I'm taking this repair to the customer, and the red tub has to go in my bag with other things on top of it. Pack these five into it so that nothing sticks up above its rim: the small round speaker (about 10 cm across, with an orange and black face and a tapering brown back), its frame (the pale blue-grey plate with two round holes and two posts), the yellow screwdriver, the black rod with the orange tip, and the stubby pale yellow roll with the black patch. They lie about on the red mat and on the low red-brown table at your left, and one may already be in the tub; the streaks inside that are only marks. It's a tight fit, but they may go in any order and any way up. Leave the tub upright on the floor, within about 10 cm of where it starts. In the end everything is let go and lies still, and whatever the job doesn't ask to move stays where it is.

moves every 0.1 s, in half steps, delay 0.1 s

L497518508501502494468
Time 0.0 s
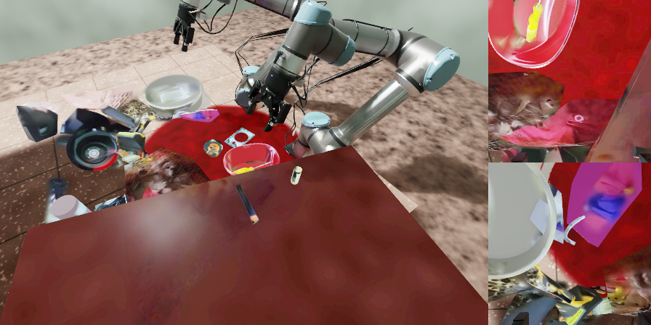C551 R427616507463589473555498416088 L511616380459588476554502416087

L497534516503504490468
L491572531506510478468
L488604545509516469490
L482636561512520459482
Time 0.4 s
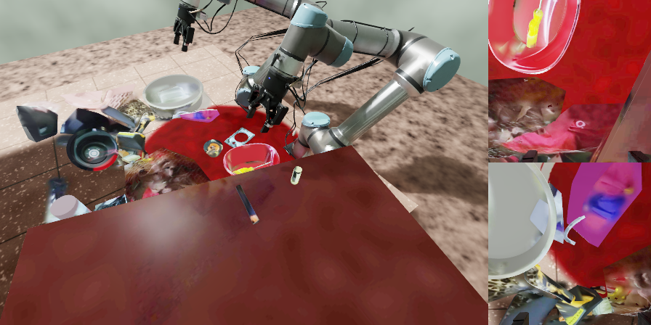C551 R427616507463589473555498416088 L510620382462590478553501415067

L482658571515524451500
L479672578517528447500
L481680581517528447500
L480684583519530446500
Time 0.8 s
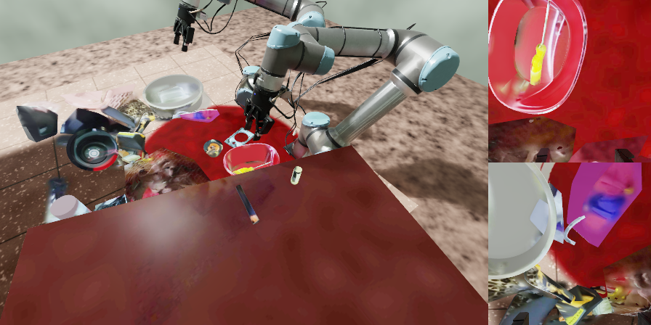C551 R427616507463589473555498416088 L508637390478596486544497410055

L480686585521530448500
L481678581523528450500
L483668577522528452500
L486640563520522462500
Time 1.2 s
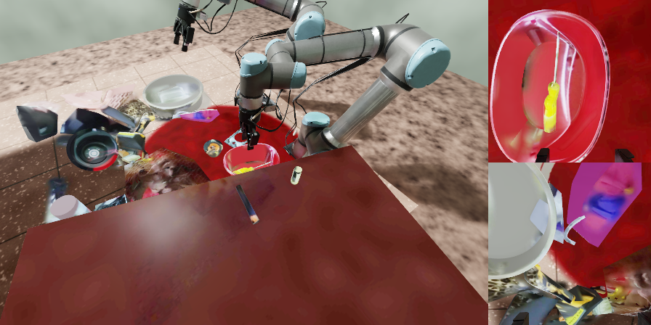C551 R427616507463589473555498416088 L505659399498600496532496405055

L489614551517518467500
L493576535512512479500
L496548522507508487500
L497526512505504492500
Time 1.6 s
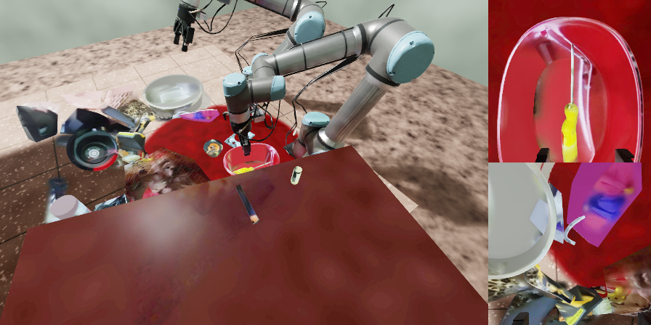C551 R427616507463589473555498416088 L504673405512599502525499403055

L499512506
L500506502
hold
hold
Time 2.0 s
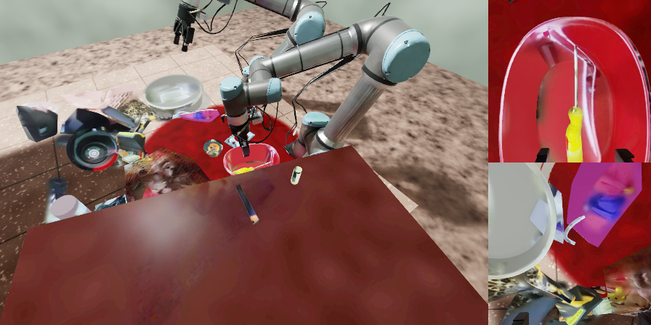C551 R427616507463589473555498416088 L503676407515599504523500403055

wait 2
L496524500497500508500
L494548499497498516500
L492588499494498522500
L492620499494498524500
L496644500496498518500
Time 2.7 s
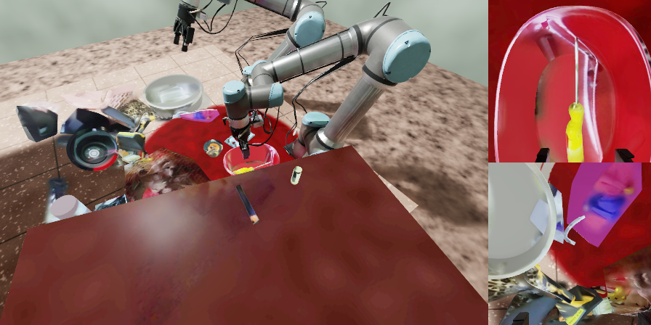C551 R427616507463589473555498416088 L503681407510599503523500403055

L498660500497498512500
L500652500497500506500
L502642500
L502616500
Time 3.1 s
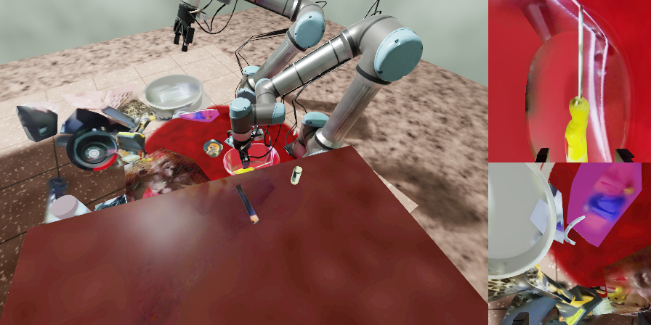C551 R427616507463589473555498416088 L502699407504600501524500403055

L502596500
L502564500500500500460
L502540500500500500460
L502522500500500500460
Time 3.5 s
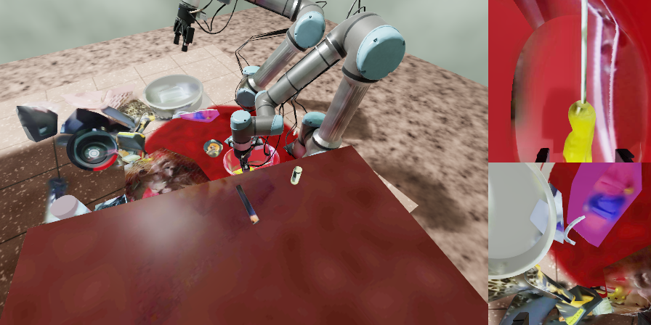C551 R427616507463589473555498416088 L502710407504600501524500403055

L502510500
L502504500500500500460
L500502500500500500472
L502502500500500500472
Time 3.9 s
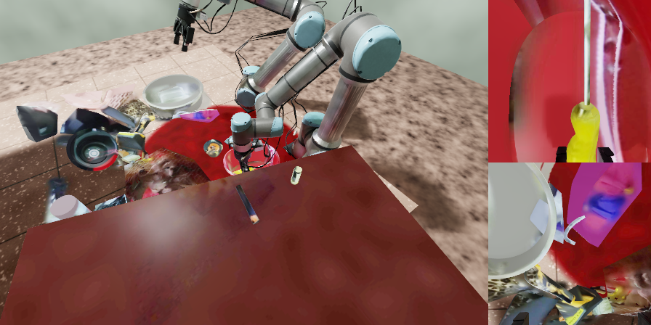C551 R427616507463589473555498416088 L502713407504600501524500403028

L502500500500500500472
R511514487500502498460 L502480500
R520526474500504498460 L500460500
R543554444498510496460 L500414500
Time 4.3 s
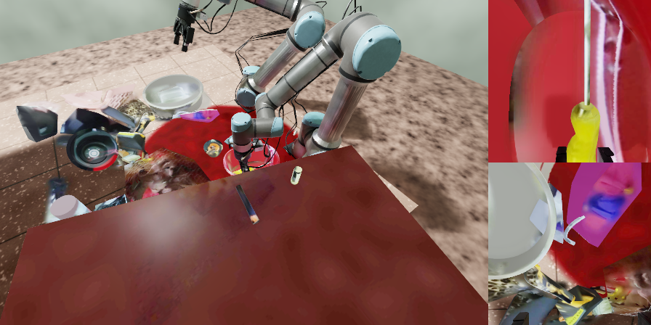C551 R428617507463589473555498416088 L502713407504600501524500403028

R562578419499514494490 L494374499
R580600397497518492460 L492336499
R591616382497520492460 L492310499
R600626373497520492467 L496294498
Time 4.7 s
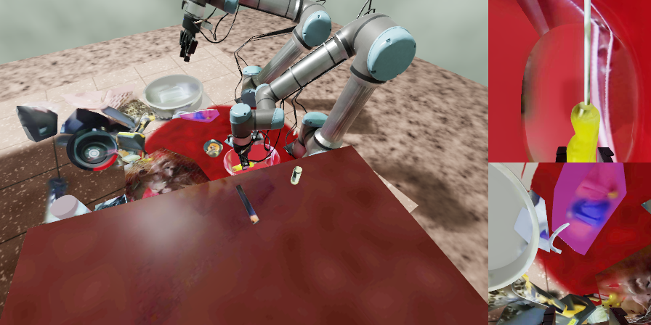C551 R434625498464590475550496414048 L502700407504600501524500403028

R605630367497522492467 L498286496
R607634363497522492476 L513292471
R607636363497522490490 L523300444
R609636363497524490500 L538314411
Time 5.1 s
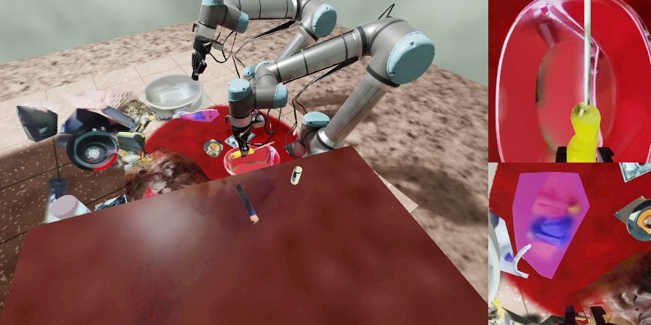C551 R444638484465591477543494410016 L501679406504600501524500403028

R609636363497524490500 L546324388500500504490
R609636363497524490500 L554334372
R609636361497524492500 L557338365
R607632367499522492500 L559342359
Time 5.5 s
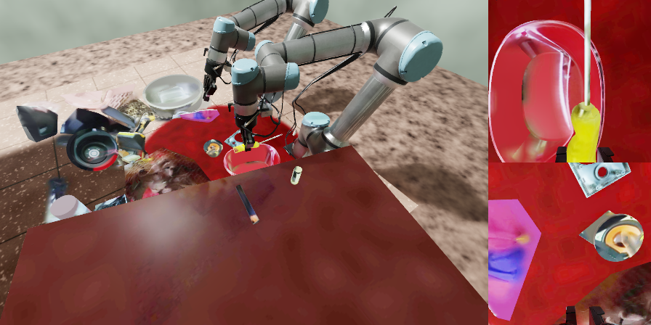C551 R458656466467592479533490406014 L506655393503600501524500403028

R604628371499522492500 L559344357
R588608394499518494500 L559344357500500504490
R572588412499516494500 L561344357
R549560442498510496500 L559350363
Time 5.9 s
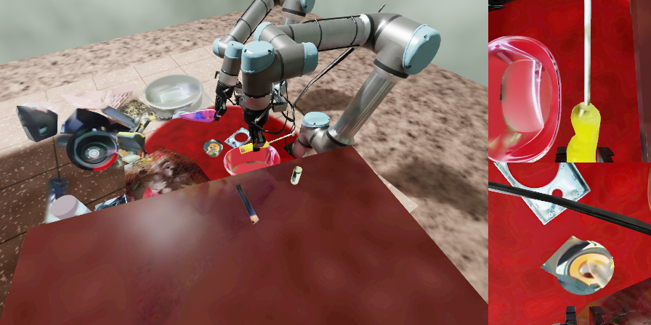C551 R470671450468593481524489404014 L512637376502600501524501403028

R531538465500506498500 L556356369
R516520479 L548380390
R507510491 L540400409
R503504494 L528432440
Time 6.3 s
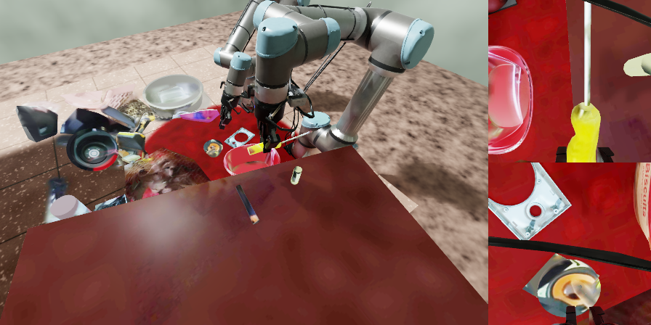C551 R475677445469593482520488403014 L518620360501600501524501403028

L519456464
L512476481
L507486493
L504492498
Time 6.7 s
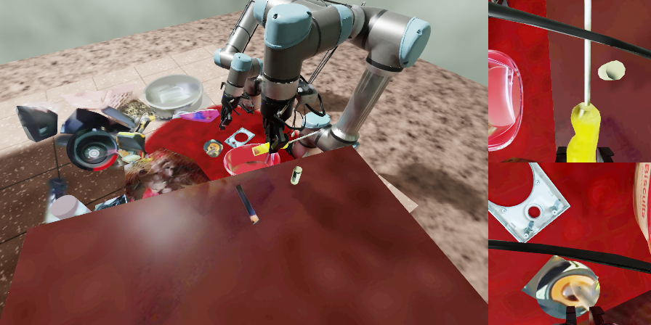C551 R475677445469593482520488403014 L521614355501600501524501403028

L502494500
L502494500
L502496500
L502496502
L502496502
L502496502
L502496502
L502496502
L502496502
L502496502
L502496500
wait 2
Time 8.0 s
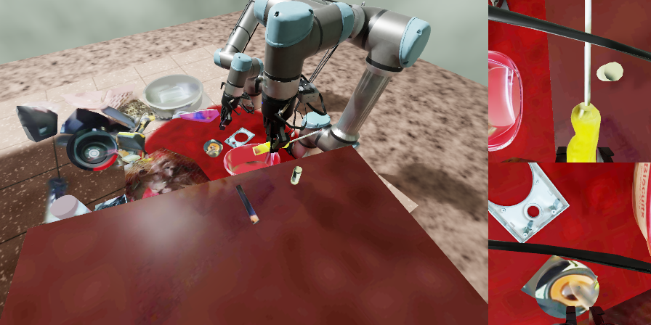C551 R475677444469593482520488403014 L521613354501600501524501403028

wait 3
R508520501497500506500
R514540503497500514500
R528584505493502528500
R541622508492502539500
R539642508490502541500
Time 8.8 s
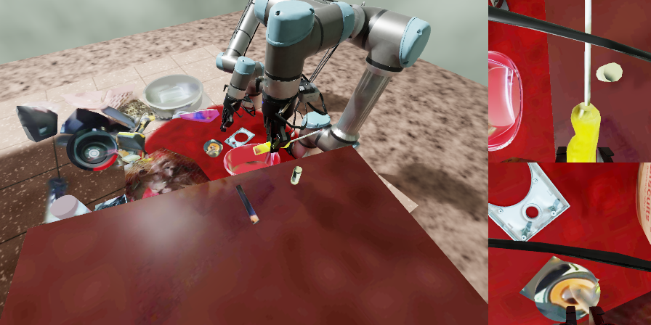C551 R476682444464591481521488403014 L521613354501600501524501403027

R537648507490502539500
R519642508493502530500
R504634504494502520500
R492608503497502512500
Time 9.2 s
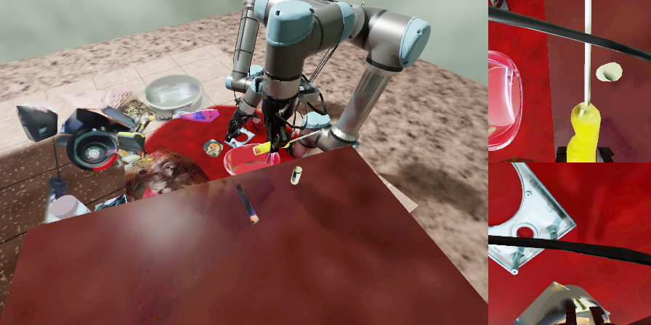C551 R480697445451584479522488403014 L521613354501600501524501403027

R484586501499502506500
R480556498
R476534498
R474516496
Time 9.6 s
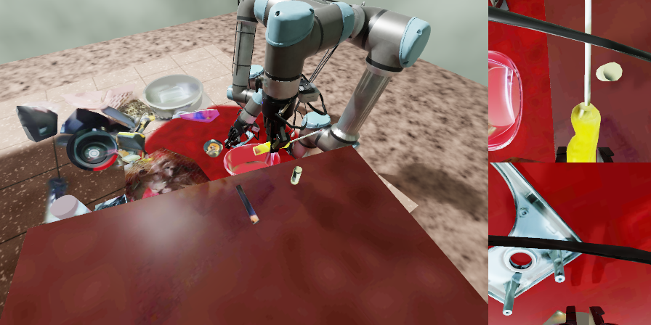C551 R479709445447582478522488403014 L521613354501600501524501403027

R474504496
R476494494
R478486494
R480482494
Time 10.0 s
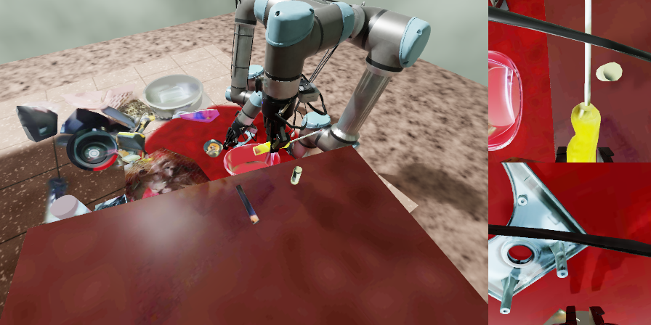C551 R476711444446582478521488403014 L521613354501600501524501403027

R480478494
R480476494
R480476494
R480478494
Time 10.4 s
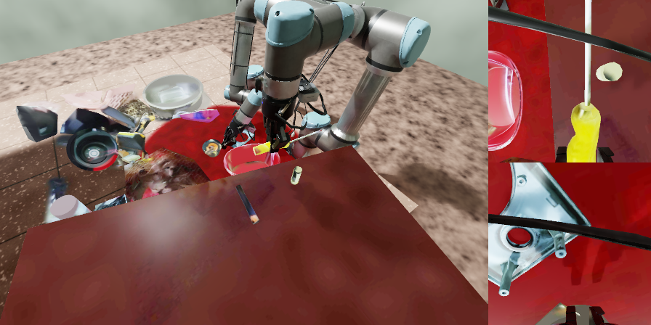C551 R474709444446582479521489403014 L521613354501600501524501403027

R480478494
R478478494
R478480494
R476480494
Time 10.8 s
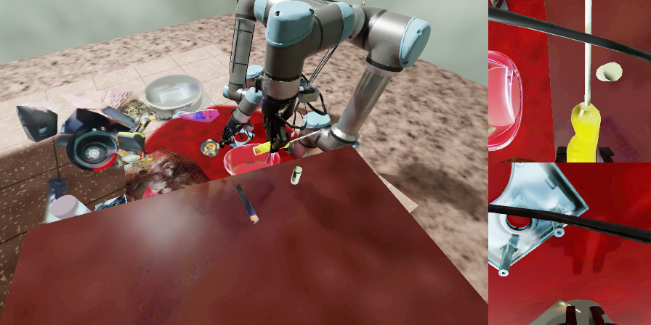C551 R471706443446582479521489403014 L521613354501600501524501403027

R476482494
R474482494
R474482494
R474484494
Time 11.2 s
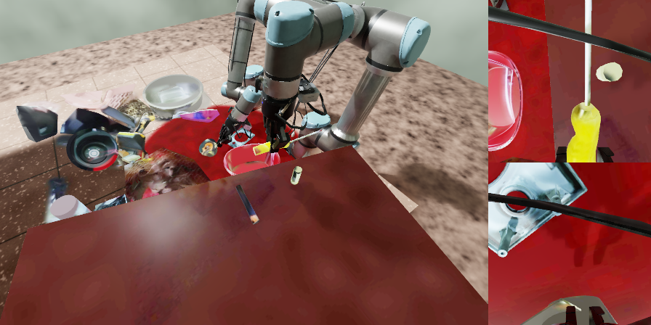C551 R469705443446582479521489403014 L521613354501600501524501403027

R474484494
R475486492
R475486492
R473488491
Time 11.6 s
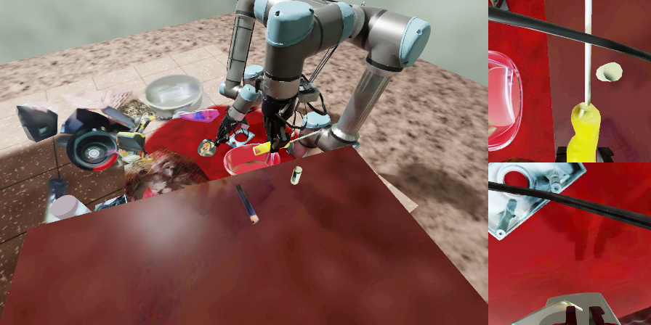C551 R465703442446582479521489403014 L521613354501600501524501403027

R472488493
R472488493
R472486493
R478476494500498496500
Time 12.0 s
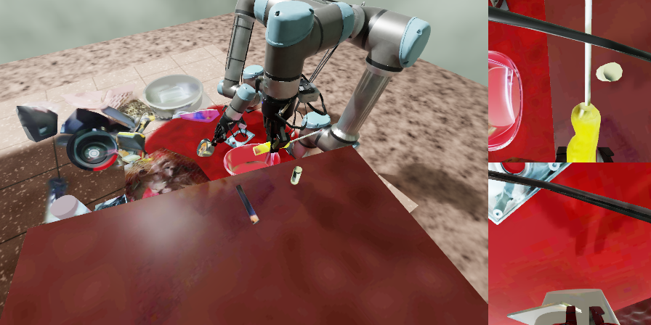C551 R462701441446582479521489403014 L521613354501600501524501403027

R484468495501498492500
R492444497505492484500
R498422498512486477500
R494418497524466476540
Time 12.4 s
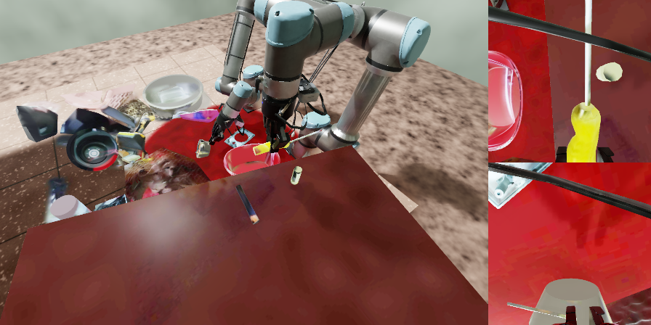C551 R460698441449583479522489403014 L521613354501600501524501403027

R490420497536448475540
R480430496548420478540
R470438495556398479540
R465446493558378479540
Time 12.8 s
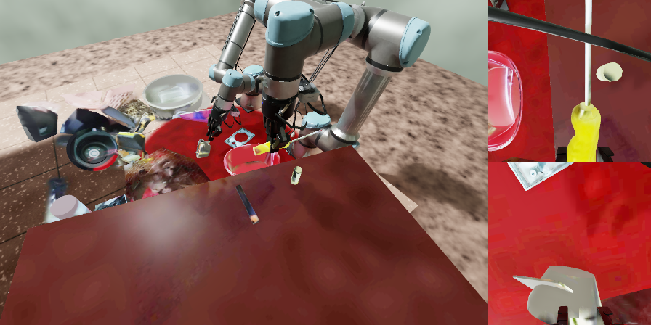C551 R459689440460590481536497407027 L521613354501600501524501403027

R459452492556366479540
R457456492552358477533
R455458492549354474533
R457462492541356474524
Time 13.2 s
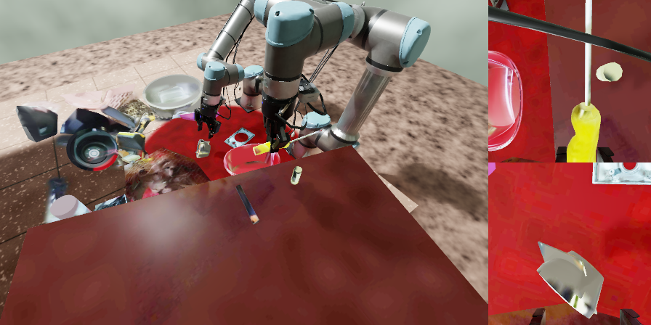C551 R454683439478597489582512444071 L521613354501600501524501403027

R457462490535360471510
R465468493526382474500
R470474493518402476500
R480484496512434483500
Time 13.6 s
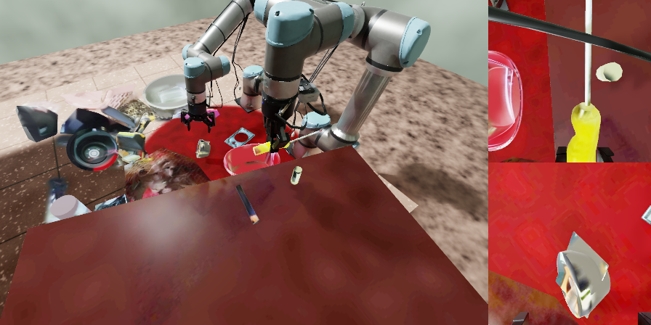C551 R450678438493600497600507499088 L521613354501600501524501403027

R486490497507460489500
R492496497503478494500
R496498498502490496500
hold
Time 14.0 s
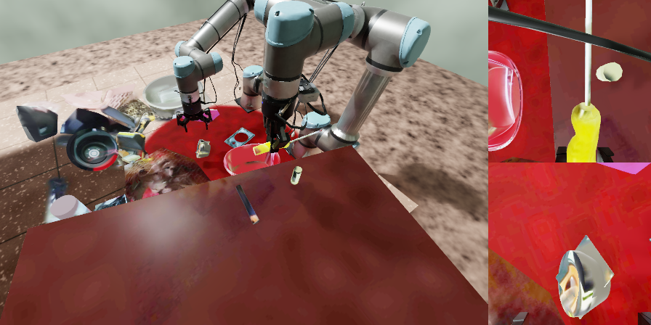C551 R448677438500600500598500521088 L521613354501600501524501403027

hold
hold
hold
hold
